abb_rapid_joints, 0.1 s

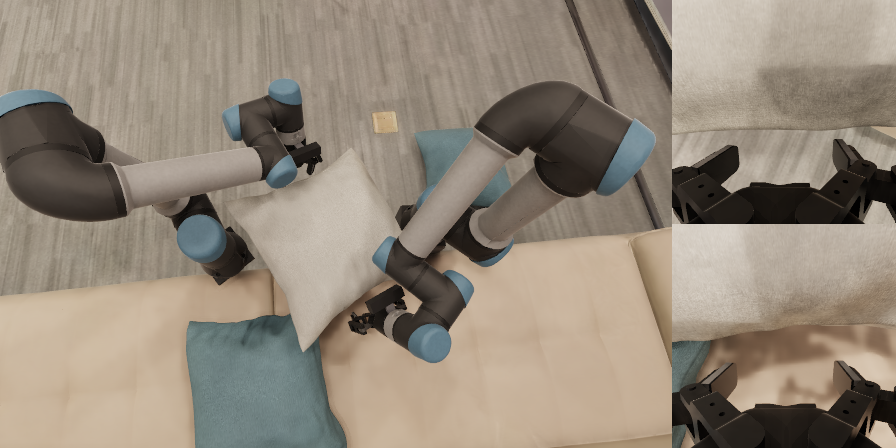R joints -128 -98 139 -131 -119 114, -236 -85 542, 36 32 -87, 35 -92 -19, 85. L joints -189 -102 132 -109 -110 90, 160 57 568, -38 4 -92, -36 91 19, 85. Camera -294 10 1534, 30 -5 -95, -15 -99 0
T_ROB_R: MoveAbsJ [-128.0,-98.1,139.0,-130.5,-118.9,114.1], vmax, fine, tool0;
T_ROB_R: g_MoveTo 84.9;
T_ROB_L: MoveAbsJ [-189.2,-102.0,131.8,-109.0,-109.7,90.2], vmax, fine, tool0;
T_ROB_L: g_MoveTo 84.9;

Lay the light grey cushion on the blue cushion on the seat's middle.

T_ROB_R: MoveAbsJ [-124.5,-96.3,137.6,-129.3,-120.9,116.9], vmax, fine, tool0;
T_ROB_R: g_MoveTo 85.0;
T_ROB_L: MoveAbsJ [-193.2,-105.8,132.7,-107.2,-109.7,84.9], vmax, fine, tool0;
